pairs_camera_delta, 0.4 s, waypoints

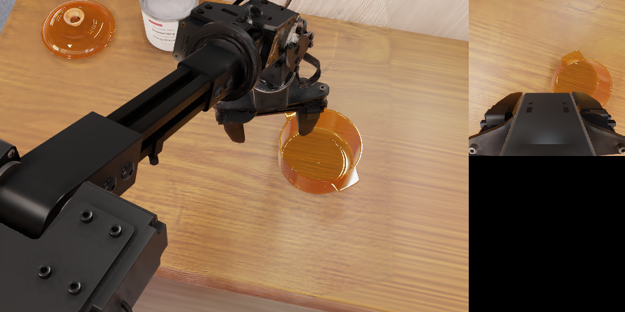R 34 -32 606, 6 37 93, 99 -12 -2, 50. Camera 612, 0 -46 -89

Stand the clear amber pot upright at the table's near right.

position x=+9 y=+9 z=+14 rotation rx=-4.3 ry=-0.5 rz=-0.3
